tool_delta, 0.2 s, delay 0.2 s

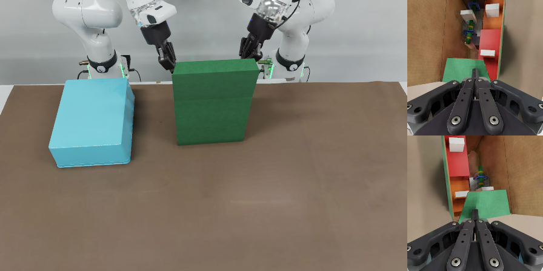R -74 635 693, 36 89 -28, -3 -29 -96, 1. L 126 628 710, -35 88 -32, -18 27 95, 0. Camera 889, 2 81 59, 100 -2 0

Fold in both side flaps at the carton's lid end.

R530504508503504501499 L513500508501499497500
